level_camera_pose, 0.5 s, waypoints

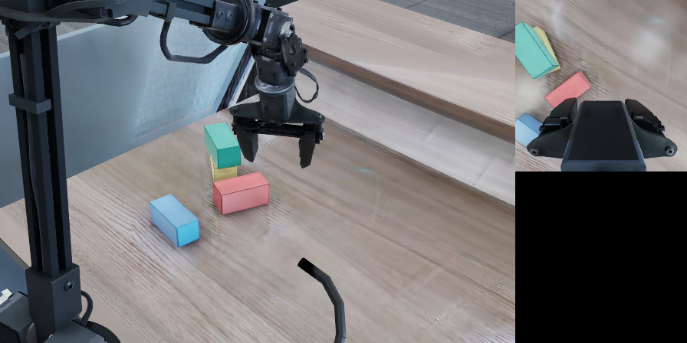R 23 408 646, 8 98 19, 97 -3 -24, 51. Camera 495, 0 56 83, 100 0 0
R506602412508598519597497476051

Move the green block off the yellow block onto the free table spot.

R490602431495598519595499531051
